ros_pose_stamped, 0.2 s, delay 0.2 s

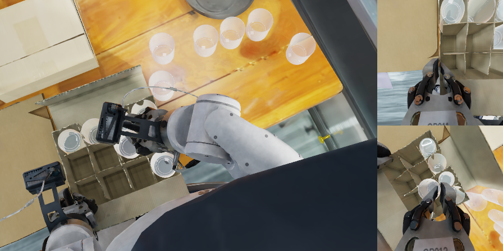R 288 151 106, 16 63 -76, 96 -26 -1, 4. L 171 271 72, 51 15 -85, 28 -96 0, 2. Camera 114 49 1115, 17 -1 -98, -8 -100 0
right_pose: {position: {x: 0.2875, y: 0.1510, z: 0.1065}, orientation: {x: -0.746, y: -0.568, z: -0.273, w: 0.216}}
right_gripper: {position: 0.0039}
left_pose: {position: {x: 0.1706, y: 0.2709, z: 0.0719}, orientation: {x: -0.952, y: -0.134, z: -0.273, w: 0.038}}
left_gripper: {position: 0.0017}

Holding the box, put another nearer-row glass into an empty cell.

right_pose: {position: {x: 0.2854, y: 0.1503, z: 0.0933}, orientation: {x: -0.747, y: -0.569, z: -0.270, w: 0.215}}
right_gripper: {position: 0.0000}
left_pose: {position: {x: 0.1705, y: 0.2708, z: 0.0718}, orientation: {x: -0.952, y: -0.134, z: -0.273, w: 0.038}}
left_gripper: {position: 0.0000}
